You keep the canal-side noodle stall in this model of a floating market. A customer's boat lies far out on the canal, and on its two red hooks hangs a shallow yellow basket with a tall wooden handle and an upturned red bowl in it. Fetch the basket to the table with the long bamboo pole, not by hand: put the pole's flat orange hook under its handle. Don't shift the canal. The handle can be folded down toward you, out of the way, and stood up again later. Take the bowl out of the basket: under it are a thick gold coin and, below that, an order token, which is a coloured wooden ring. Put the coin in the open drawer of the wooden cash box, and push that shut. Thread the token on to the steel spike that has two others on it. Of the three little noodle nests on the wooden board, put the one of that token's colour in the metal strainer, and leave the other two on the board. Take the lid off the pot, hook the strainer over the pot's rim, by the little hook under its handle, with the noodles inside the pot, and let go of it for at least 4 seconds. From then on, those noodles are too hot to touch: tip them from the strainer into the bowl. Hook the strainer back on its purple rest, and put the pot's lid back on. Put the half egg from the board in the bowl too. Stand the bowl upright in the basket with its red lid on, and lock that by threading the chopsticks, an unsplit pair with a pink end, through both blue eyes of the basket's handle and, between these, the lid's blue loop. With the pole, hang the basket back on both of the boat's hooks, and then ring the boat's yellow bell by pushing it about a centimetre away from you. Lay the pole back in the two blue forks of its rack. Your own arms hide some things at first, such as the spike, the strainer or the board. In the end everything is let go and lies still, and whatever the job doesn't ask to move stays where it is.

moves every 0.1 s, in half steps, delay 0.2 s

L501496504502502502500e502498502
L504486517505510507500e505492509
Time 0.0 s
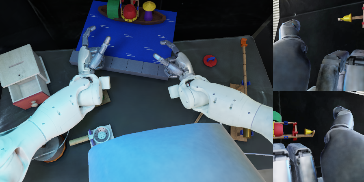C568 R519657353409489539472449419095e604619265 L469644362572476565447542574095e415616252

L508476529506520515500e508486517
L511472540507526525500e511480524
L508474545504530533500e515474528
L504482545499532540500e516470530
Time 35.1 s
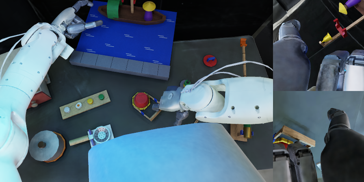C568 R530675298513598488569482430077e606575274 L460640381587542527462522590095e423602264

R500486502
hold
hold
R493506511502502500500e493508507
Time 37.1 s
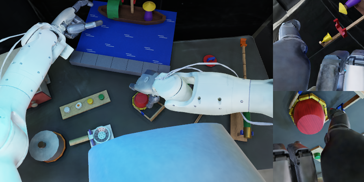C568 R506682319501600500556500417077e593596281 L460640381587542527462522590095e423602264

R498528498
R498520498
R500512498
R500508500
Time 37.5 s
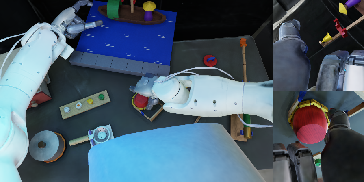C568 R506687319501600500556500417077e592599281 L460640381587542527462522590095e423602264

R500506500500500500460
R500502500500500500460
R500500500500500500460
R500500500500500500460
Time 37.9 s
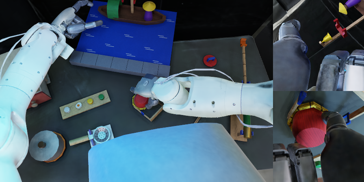C568 R506688319501600500556500417058e591599281 L460640381587542527462522590095e423602264

R500500500500500500460
R500460500
R500422500
R501416504
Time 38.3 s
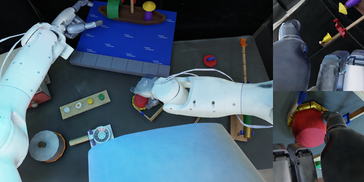C568 R506685318501600500557500418058e592597281 L460640381587542527462522590095e423602264

R502426502
R502458502
R502490502
hold
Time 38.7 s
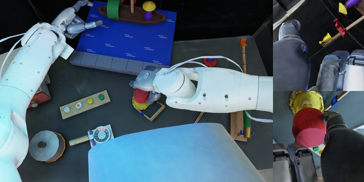C568 R506670319500600501557500418058e596591280 L460640381587542527462522590095e423602264

hold
R499502496494500501490e500504500
R496508487481506508490e505518495
R491512475464512516490e511538489
R490514466446516525490e516552482
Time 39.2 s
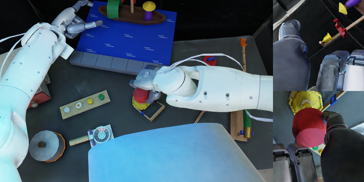C568 R505671318498600494555496417058e597594279 L460640381587542527462522590095e423602264

R489506462435520536490e519564474
R492490467428524545490e525570465
R503470480424528557490e526572457
R520454503425532565490e529570449
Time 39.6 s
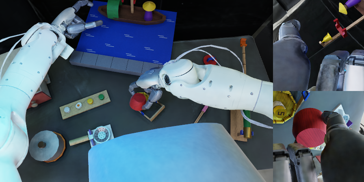C568 R503670310463576447547467418058e601607273 L460640381587542527462522590095e423602264

R543442526433536570490e527566443
R571438545442540573490e528556439
R597442559453542571490e526546441
R613450561464540562490e523536444
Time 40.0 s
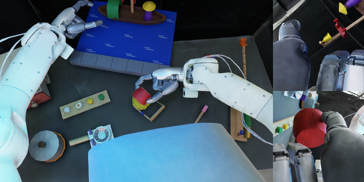C568 R511659315424522439548455425058e606618263 L460640381587542527462522590095e423602264

R614462553475536551490e520526452
R596476538485530538490e515518464
R560488522491518523490e509510479
R523496507497506510490e503504492
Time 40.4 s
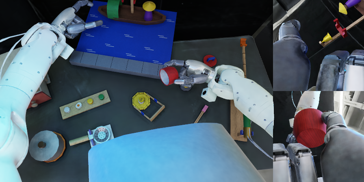C568 R534651326410478461544458421058e611625254 L460640381587542527462522590095e423602264

R504498501
hold
hold
hold
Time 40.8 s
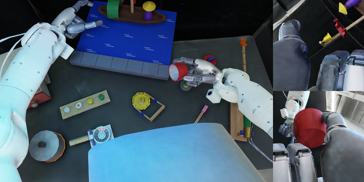C568 R537650327410474464544459420058e611626252 L460640381587542527462522590095e423602264

L509506495499504504500e500500500
L531524482497512512500e500498500
L561546461491520523500e498498500
L582566442490528535500e496496499
L590580425490536545500e498494500
L590588407491540551500e498494500
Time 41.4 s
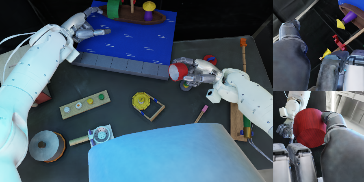C568 R537650327410474464544459420058e611626252 L472650373581557512471520594095e423602264

L584590394497544556500e496494499
L569588388503546559500e496494499
L557580386507546555500e496492499
L544568389514546552500e496492499
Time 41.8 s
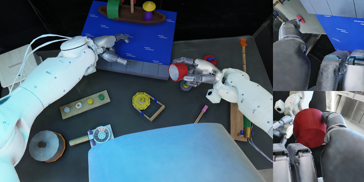C568 R537650327410474464544459420058e611626252 L491669351550586489496516599095e422600264

L535554396518544547500e496494499
L530540409519540539500e498494500
L526528423520534531500e498494500
L520516436517528522500e498496500
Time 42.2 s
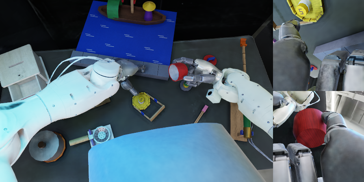C568 R537650327410474464544459420058e611626252 L499681329513599490524507597095e422599264

L514508453514522516500e498496500
L507504475509512509500e500498500
L503502490e500500500
hold
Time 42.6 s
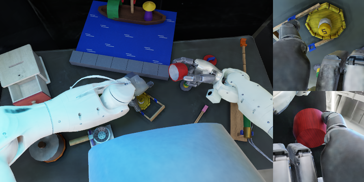C568 R537650327410474464544459420058e611626252 L503683318500600500539501592095e421598264

hold
hold
hold
L500500500500500500479
L502500498500500500479
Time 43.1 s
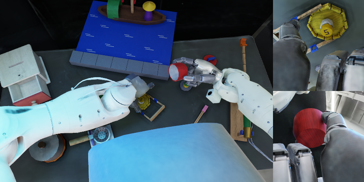C568 R537650327410474464544459420058e611626252 L503683318499600500539500592095e421598264

L502502498500500500470
L502502498500500500480
L502514498500500500479
L500524498500500500488
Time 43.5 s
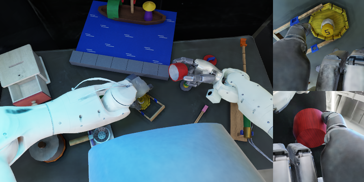C568 R537650327410474464544459420058e611626252 L503683318499600500539500592051e422599264

L500528498500500500495
L502520500
L502512500
L502508500
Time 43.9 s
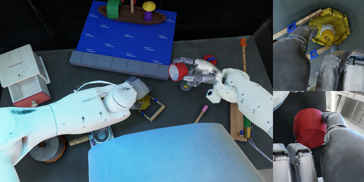C568 R537650327410474464544459420058e611626252 L503688318499600500539501592038e423601265

L500504500500500500463
L500500500500500500463
L500500500500500498485
L500500500500500498485
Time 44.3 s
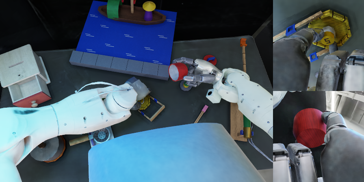C568 R537650327410474464544459420058e611626252 L504689318499600500539501592018e423601265

L500500500500500500485
L502460500
L500422500
L498408504
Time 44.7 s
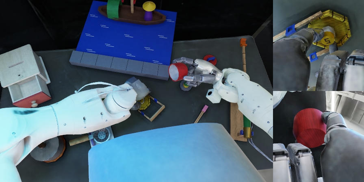C568 R537650327410474464544459420058e611626252 L504686317499600499540501592018e422599264

L498408502
L500420502
L498434504e485482490
L498466502e491496493
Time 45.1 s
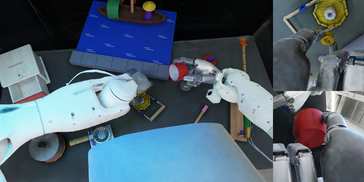C568 R537650327410474464544459420058e611626252 L504667318499600500540500592018e418592263

L500492500
hold
hold
hold
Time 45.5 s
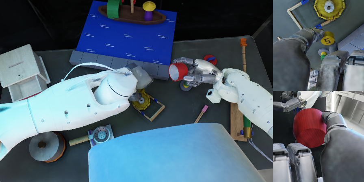C568 R537650327410474464544459420058e611626252 L504663318499600500539500592018e416590262

L485502508502500502490e494496497
L441508535507500507490e483484488
L381512568512498516490e469468476
L322510582517498524490e458458464
L274504580518500531490e450452451
L240498560512500534490e449454443
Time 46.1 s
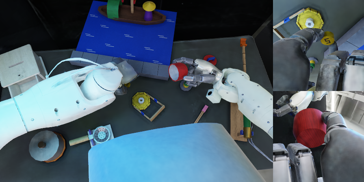C568 R537650327410474464544459420058e611626252 L480665329488599508540497592018e411585257

L220490529505500537490e450458435
L221486493499502538490e454466432
L241488461492500535490e460476432
L282490442486498530490e469486442
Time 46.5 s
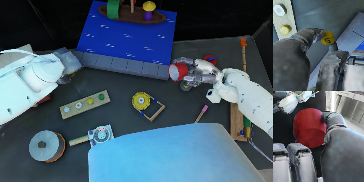C568 R537650327410474464544459420058e611626252 L422665336461591513541505591018e401577245

L336494441487498523490e477492455
L406496460493500511490e487496472
L466498486e495498489
L494498499
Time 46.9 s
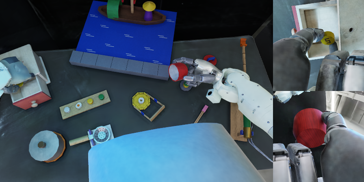C568 R537650327410474464544459420058e611626252 L386664325446584505538519590018e396574236

hold
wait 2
L500512500
L500524502
L499528504
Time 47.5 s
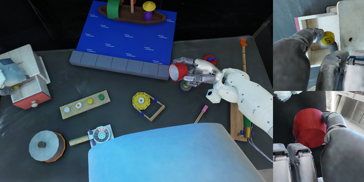C568 R537650327410474464544459420058e611626252 L386664325446584505539519590018e396574235

L501528504e513498526
L502528502e515496526
L499526504500498500490
L500522502
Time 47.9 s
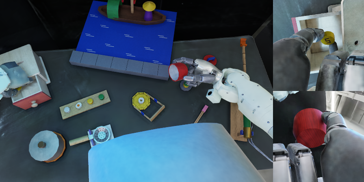C568 R537650327410474464544459420058e611626252 L386670326446584505539519590018e397575239

L499522504
L499526506
L499528504
L499528504
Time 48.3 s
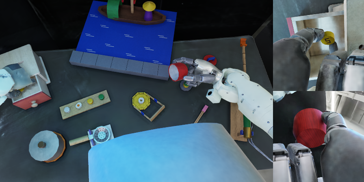C568 R537650327410474464544459420058e611626252 L385676326446584504538520590018e399577243

L498528504
L500518502
L500508500
L500506502
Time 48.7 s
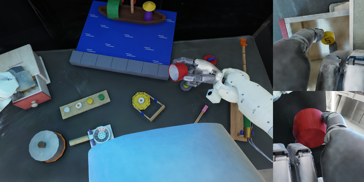C568 R537650327410474464544459420058e611626252 L385681327446584504538520590018e400579245

L500504502500500500515e507496509
L500502500500500500515e505494507
L500498502500500500513
hold
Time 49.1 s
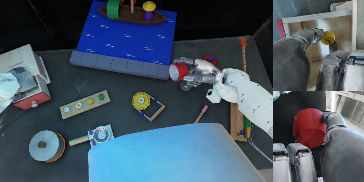C568 R537650327410474464544459420058e611626252 L385682327446584504538520590026e401579246

hold
hold
hold
L502466496
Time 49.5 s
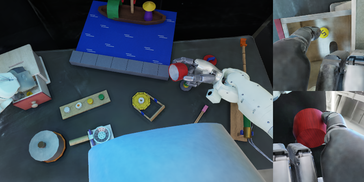C568 R537650327410474464544459420058e611626252 L385680327446584504538520590027e400577244

L505432493
L503424492502500500471
L501428490502500500471
L501460494500500502494
L500490500
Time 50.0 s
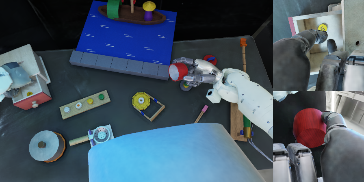C568 R537650327410474464544459420058e611626252 L386667325446584505538519590000e398572240

hold
hold
hold
L505502489502496500500
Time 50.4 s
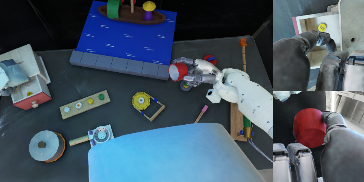C568 R537650327410474464544459420058e611626252 L386666325446584505538520590000e397571237

L513504479506494503500
L515502478507494505500
L515502480508494503500
L515502480508492503500
L515504478507492505500e498488488
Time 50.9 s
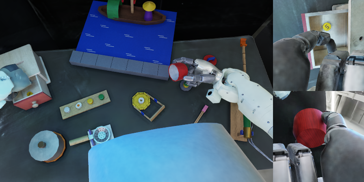C568 R537650327410474464544459420058e611626252 L390666321444582506534516593000e396570233

L512502483506496503500e502484496
L514500486506496503500
L515502480506494503500
L515504478506492503500
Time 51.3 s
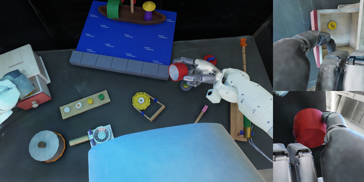C568 R537650327410474464544459420058e611626252 L393667316441581507529513595000e394569230

L517504478508492503500
L517504478507494505500
L515504478507494505500e501492496
L512502483506494503500e502490500
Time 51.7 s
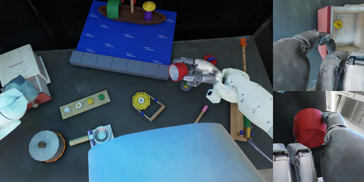C568 R537650327410474464544459420058e611626252 L396668311438578508524509597000e393570227

L512504485506496503500
L512512481506494503500
L507510489
L505514493
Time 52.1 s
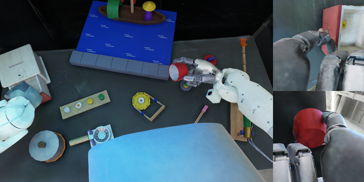C568 R537650327410474464544459420058e611626252 L398669308436576509519505598000e393570226

L505522491502498500500
L505520493
L504520497
L502524498
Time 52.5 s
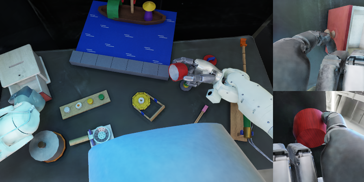C568 R537650327410474464544459420058e611626252 L399673306436576508518504598000e393572227

L502528498
L502530498
L500530498
L500528498
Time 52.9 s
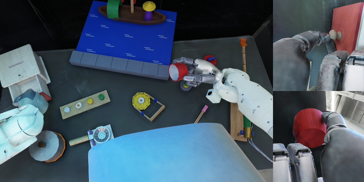C568 R537650327410474464544459420058e611626252 L400678306436576509518504598000e394574231

L502520498
L499518504e499520504
L495520509e499522506
L490516513
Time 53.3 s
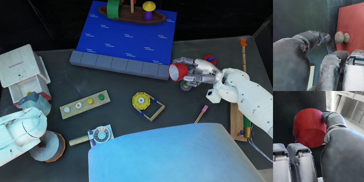C568 R537650327410474464544459420058e611626252 L400683306436576509518504598000e395576234

L491506523
L489500525
L489500525
L489500525
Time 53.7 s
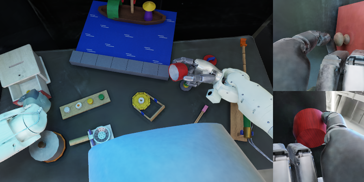C568 R537650327410474464544459420058e611626252 L398685310436576509518504598000e396578236

L489502525
L489502523e503512506
L489500523e501512506
L487500523
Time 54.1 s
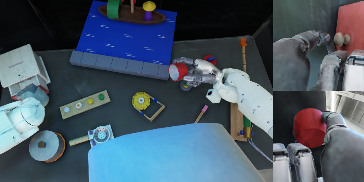C568 R537650327410474464544459420058e611626252 L395685316436576509518504598000e397579239

L489500525
L489500525
L489500525
L489502527
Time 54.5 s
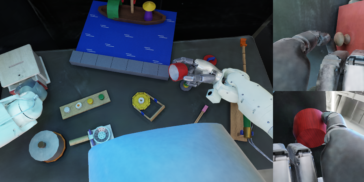C568 R537650327410474464544459420058e611626252 L392685321436576509518504598000e398580242

L491502525
L491500523
L489500525
L494500515
